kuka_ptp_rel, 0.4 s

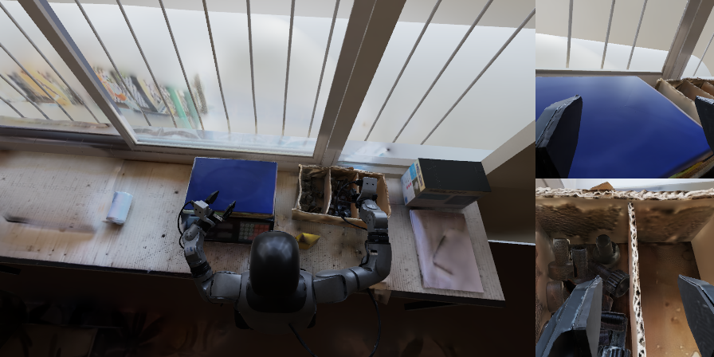R joints -33 -61 -1 11 70 55 -13, 376 -328 126, 76 -10 -64, -14 -99 0, 51. L joints -9 22 38 -28 -35 46 -46, 306 184 195, 83 -56 7, -56 -79 25, 80. Camera -94 26 1112, 47 1 -89, 2 -100 0

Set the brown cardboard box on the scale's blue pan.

R: GRIP(49.9)
L: PTP_REL {A1 -14.14, A2 1.46, A3 -21.78, A4 7.41, A5 -8.65, A6 -1.19, A7 19.47}
